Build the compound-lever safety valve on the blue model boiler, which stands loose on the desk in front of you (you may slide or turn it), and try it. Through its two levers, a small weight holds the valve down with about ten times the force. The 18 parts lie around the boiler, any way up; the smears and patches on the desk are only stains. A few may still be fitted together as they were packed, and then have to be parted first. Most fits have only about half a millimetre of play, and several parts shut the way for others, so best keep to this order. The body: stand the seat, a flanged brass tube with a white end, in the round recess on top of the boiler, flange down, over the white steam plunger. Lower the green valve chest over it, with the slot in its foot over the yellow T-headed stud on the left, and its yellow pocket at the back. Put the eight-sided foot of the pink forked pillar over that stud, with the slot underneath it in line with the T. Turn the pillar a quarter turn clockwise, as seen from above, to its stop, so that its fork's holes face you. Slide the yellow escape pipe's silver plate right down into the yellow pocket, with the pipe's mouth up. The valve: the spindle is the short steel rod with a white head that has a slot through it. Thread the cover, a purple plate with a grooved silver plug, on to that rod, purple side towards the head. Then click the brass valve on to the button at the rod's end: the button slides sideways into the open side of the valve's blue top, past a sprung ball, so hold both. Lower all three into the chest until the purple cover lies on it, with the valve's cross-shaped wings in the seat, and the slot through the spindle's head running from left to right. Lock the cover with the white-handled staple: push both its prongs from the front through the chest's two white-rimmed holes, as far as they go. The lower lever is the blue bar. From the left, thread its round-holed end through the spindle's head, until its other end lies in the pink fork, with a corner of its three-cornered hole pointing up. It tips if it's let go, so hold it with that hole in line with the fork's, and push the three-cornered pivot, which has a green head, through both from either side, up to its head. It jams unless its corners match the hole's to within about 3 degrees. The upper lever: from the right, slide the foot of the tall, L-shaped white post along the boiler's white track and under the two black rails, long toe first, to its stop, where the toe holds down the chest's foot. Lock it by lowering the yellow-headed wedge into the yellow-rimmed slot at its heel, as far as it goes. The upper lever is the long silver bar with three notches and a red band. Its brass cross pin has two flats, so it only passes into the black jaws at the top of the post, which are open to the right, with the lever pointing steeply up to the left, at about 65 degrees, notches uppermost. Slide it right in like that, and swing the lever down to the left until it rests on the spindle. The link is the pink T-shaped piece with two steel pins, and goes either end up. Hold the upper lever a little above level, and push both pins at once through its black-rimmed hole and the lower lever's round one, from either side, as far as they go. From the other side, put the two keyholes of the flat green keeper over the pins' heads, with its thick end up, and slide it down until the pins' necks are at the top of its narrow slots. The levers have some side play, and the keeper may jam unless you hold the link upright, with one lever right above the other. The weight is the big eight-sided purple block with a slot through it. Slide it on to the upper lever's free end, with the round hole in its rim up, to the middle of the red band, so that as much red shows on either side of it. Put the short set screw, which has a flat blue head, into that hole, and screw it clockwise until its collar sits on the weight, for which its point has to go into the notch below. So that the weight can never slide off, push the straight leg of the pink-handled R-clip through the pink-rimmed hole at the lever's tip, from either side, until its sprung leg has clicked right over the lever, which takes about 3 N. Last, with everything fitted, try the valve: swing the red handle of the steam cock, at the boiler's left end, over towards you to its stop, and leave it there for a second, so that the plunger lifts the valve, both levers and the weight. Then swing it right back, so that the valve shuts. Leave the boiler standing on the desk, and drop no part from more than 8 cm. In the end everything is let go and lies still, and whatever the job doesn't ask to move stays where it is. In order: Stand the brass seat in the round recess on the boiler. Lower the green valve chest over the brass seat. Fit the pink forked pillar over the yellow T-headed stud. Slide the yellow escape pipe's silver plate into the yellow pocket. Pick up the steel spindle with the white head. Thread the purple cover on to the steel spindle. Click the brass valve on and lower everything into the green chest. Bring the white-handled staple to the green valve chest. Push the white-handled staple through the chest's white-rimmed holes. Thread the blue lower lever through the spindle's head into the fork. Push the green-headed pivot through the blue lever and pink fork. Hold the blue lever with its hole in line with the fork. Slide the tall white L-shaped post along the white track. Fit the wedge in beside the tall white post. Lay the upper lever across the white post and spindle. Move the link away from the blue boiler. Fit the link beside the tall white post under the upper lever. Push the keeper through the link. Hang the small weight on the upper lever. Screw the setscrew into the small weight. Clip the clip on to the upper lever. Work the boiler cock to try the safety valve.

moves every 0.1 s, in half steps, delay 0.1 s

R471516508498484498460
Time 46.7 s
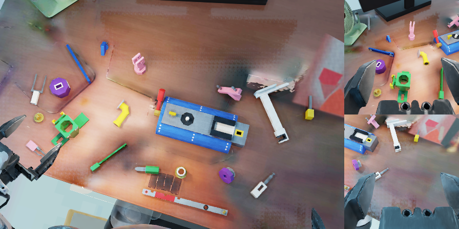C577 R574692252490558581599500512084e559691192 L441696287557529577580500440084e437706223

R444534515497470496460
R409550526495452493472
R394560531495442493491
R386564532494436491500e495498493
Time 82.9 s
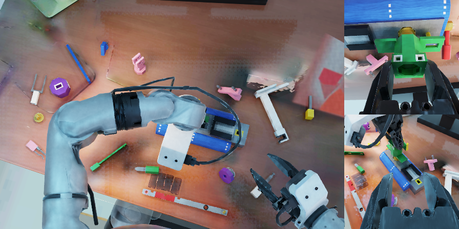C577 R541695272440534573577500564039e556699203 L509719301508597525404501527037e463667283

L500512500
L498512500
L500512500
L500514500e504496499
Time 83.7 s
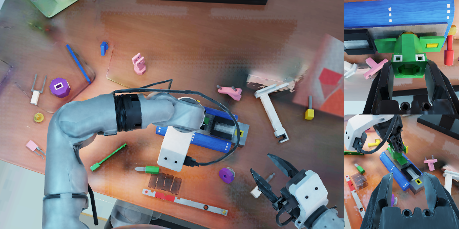C577 R541695272440534573577500564039e556699203 L509722300509596525404501528037e463667283

L500514500
L500512500
L500512500
L500512498
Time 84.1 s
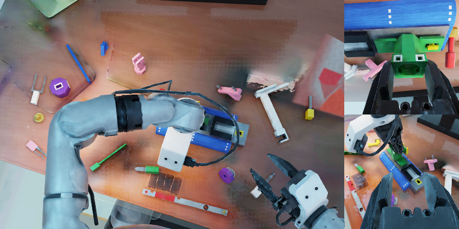C577 R541695272440534573577500564039e556699203 L509723300509596525404501528037e463668283

L500514500
L500512500
L500508500
L500500500
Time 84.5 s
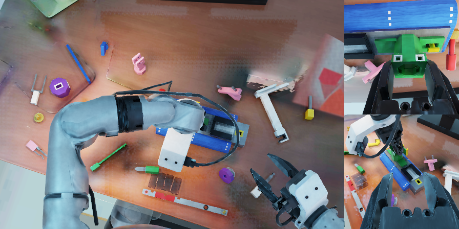C577 R541695272440534573577500564039e556699203 L509725300508596525404501527037e463668283

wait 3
L500500500500500500521
L500500500500500500521
L500500500500500500518
hold
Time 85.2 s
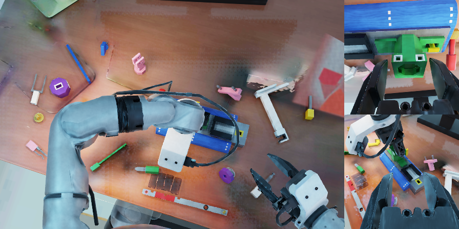C577 R541695272440534573577500564039e556699203 L509725300508596525404501528054e463668283

hold
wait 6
L497482496
L496462491
L482444500506508497482
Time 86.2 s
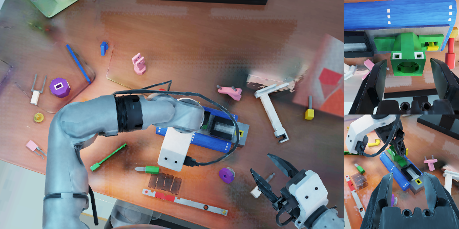C577 R541695272440534573577500564039e556699203 L509723301508596526404501527057e462667283

L470438514513516491482
L447450541524530487490
L436462559531542482500
L424482578539546482500
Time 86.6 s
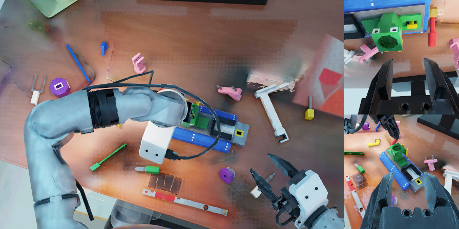C577 R541695272440534573577500564039e556699203 L501713306517593534407504536040e452663282

L422498578539548482500
L425518576540550484500
L425526578540548484500
L438530569536540487500
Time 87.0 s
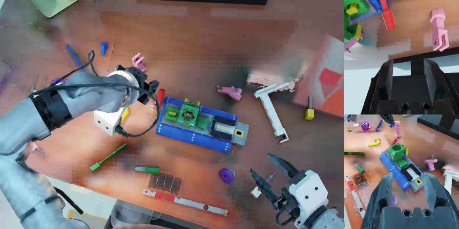C577 R541695272440534573577500564039e556699203 L487714320539580545420506560040e437663275

L447528563532534488500
L469518539519520494500
L481506520510508500500
L499500504
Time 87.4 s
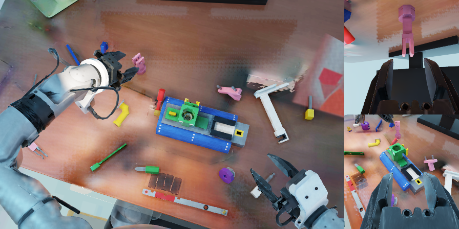C577 R541695272440534573577500564039e556699203 L479719329552570549431501572040e433667272

hold
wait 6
L505504503
L507510507
L508514511
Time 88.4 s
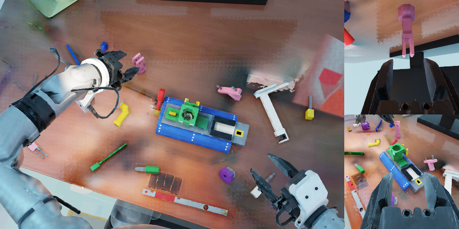C577 R541695272440534573577500564039e556699203 L480719329552570549432500573040e433667273

L506514509500502500500
L503516507
L501516506
L503514504
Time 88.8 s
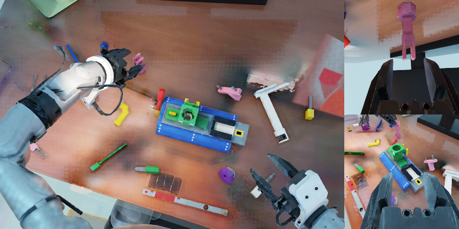C577 R541695272440534573577500564039e556699203 L482721331553569549433500574040e436669274

L501512504
L503512504
L503514504
L502514502e512496508
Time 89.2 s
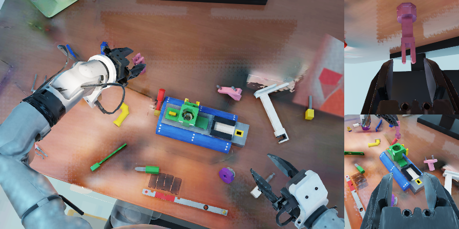C577 R541695272440534573577500564039e556699203 L483722332553569549433500574040e437670275

L500514502e512494508
L498514500
L502512502
L503508504
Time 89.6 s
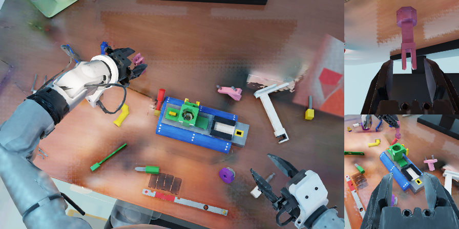C577 R541695272440534573577500564039e556699203 L483724333553570549433499574040e439669277

L505508505
L503508506
L501510504
L498508500496500501461
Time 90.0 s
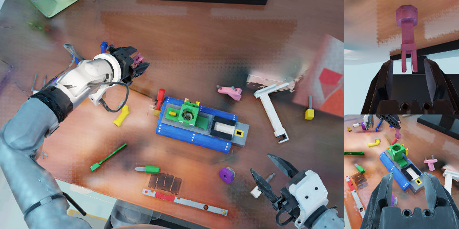C577 R541695272440534573577500564039e556699203 L484725334553569549433499574040e440670277

L498508498496500501461
L495506497496500501476
L496504499498498502485
L497506496498498502485
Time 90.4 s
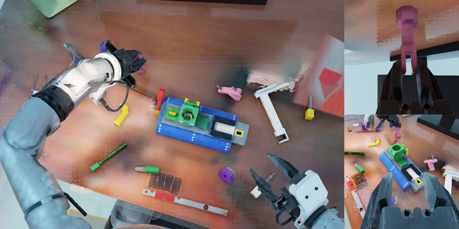C577 R541695272440534573577500564039e556699203 L485726334553569548433500574017e441670278

L497504496498500500485
L497504496
L497504496
L498504498
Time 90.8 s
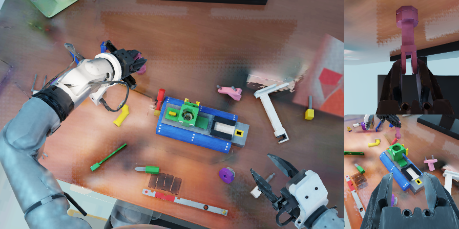C577 R541695272440534573577500564039e556699203 L485726334553569548433500574017e441670278

L496504499
L496506499
L498504498
L498504498
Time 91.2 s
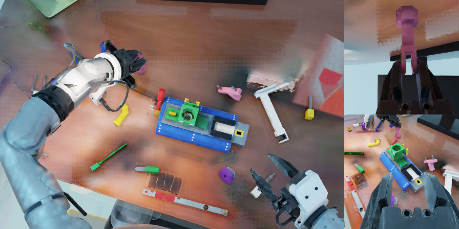C577 R541695272440534573577500564039e556699203 L485726334554569548433500574017e441670277

L497504496
L498504498
L497504496
L497504496
L497504496
L498504498
L498504498
L496504499
L497504496
L498504498
L498504498
L498504498
L497506496
L498504498
L497504496
L497504496
L498504498
L498504498
L499476494498498502490
L502450491498496502490
L522428465500484498490
L540424443499472496490
L559434417497462494490
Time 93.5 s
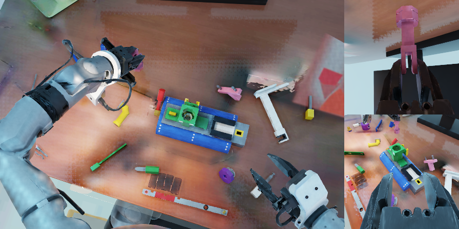C577 R541695272440534573577500564039e556699203 L484717332548570553427498569017e438666276

L565444406497456496490
L566466398497452494490
L564480398499448494490
L556498412499454494490
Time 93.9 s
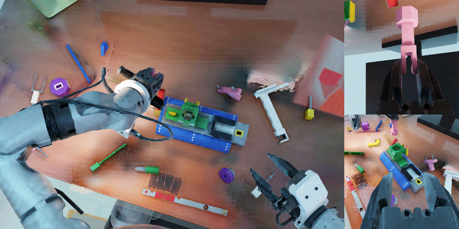C577 R541695272440534573577500564039e556699203 L495709317533569564412498547017e439664276

L539510429497458496490
L514506465500472498490
L502500487502486498490
L494498501
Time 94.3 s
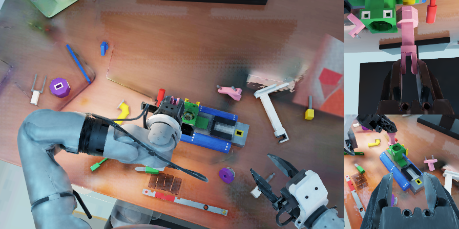C577 R541695272440534573577500564039e556699203 L502710306520570569404500528017e449671281

hold
hold
L499504496
L499508496502500500490
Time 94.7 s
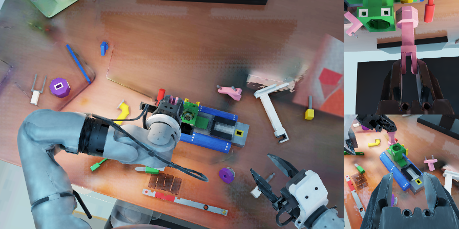C577 R541695272440534573577500564039e556699203 L502710306520569569404500527017e449671281

L499510496
L499510496504502499490
L501510496
L503510495e502494502
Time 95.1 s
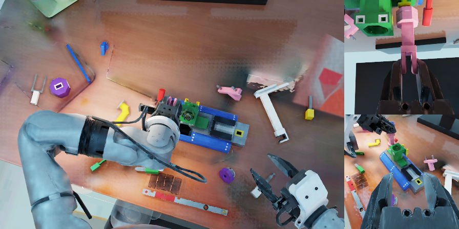C577 R541695272440534573577500564039e556699203 L501712306519568571403500526017e449672281

L503506495e505490503
L503502495
L503502493
L503500495
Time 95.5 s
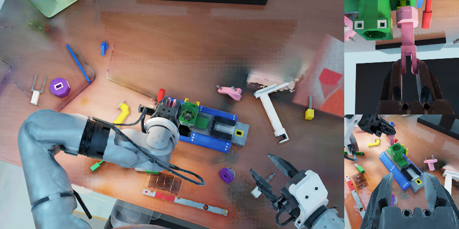C577 R541695272440534573577500564039e556699203 L501713306519568571403500526017e449672281

L504498497
L504498497
L504498497
L504498497
L504498497
L504498497
L504498497
L504500497
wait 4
L502502498
L502504498
L500508500
L498512500
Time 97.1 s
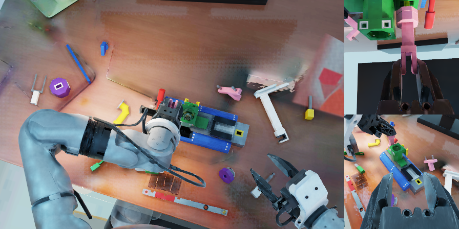C577 R541695272440534573577500564039e556699203 L502713306520568571404500527017e449672281

L498514500
L498514502
L500500500
L500500500
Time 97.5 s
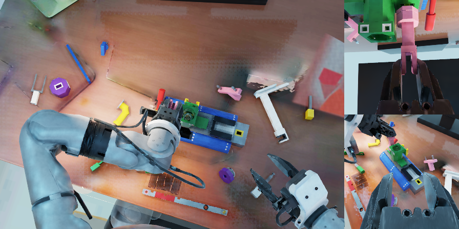C577 R541695272440534573577500564039e556699203 L502713306520567571404500527017e449672281

hold
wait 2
L498498500504500499490
L496494501506500497490
L498494500
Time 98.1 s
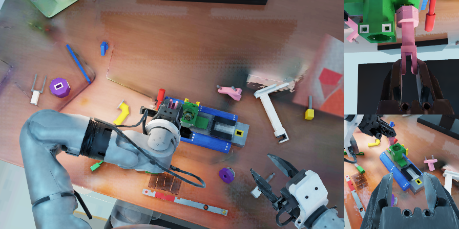C577 R541695272440534573577500564039e556699203 L502713306520567571404500527017e449672281

hold
hold
hold
hold
hold
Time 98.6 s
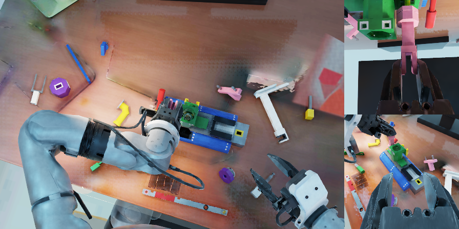C577 R541695272440534573577500564039e556699203 L502713306521566572404501528017e449672281

L498504500
L498506500
L498506500
L500506502
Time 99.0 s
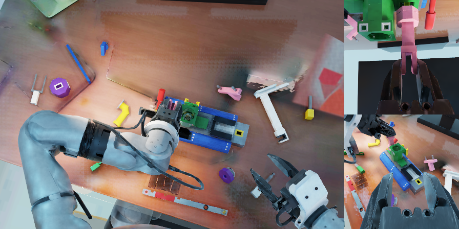C577 R541695272440534573577500564039e556699203 L502713306521566572404501527017e449673280

L498508500496498503490
L500500500500500500490
hold
hold
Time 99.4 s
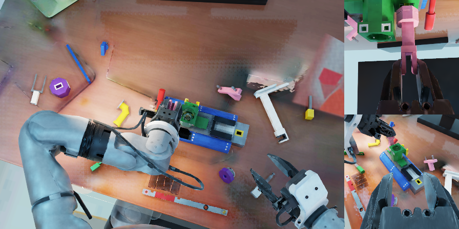C577 R541695272440534573577500564039e556699203 L502713306521566572404501527017e449673281

hold
L498496502
L499494504500498502490
L501496504
L501496504
L502496502
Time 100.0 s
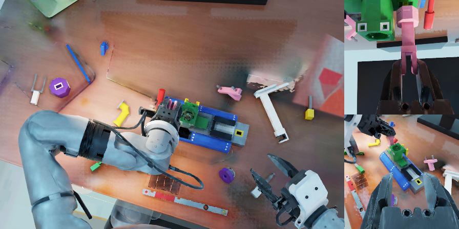C577 R541695272440534573577500564039e556699203 L502713306520566573404500527017e449673281

hold
hold
hold
hold
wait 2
